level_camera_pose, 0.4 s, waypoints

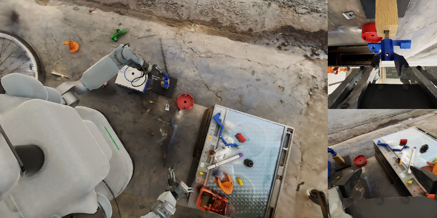R 111 878 -191, 55 57 61, 74 0 -67, 101. L 7 1075 299, 75 60 -28, 36 -2 93, 26. Camera 1253, 0 99 11, 100 0 0
R528719202555557561574500433101 L502769325575560472536498593026

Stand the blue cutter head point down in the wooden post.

L500773325574562473535499594000
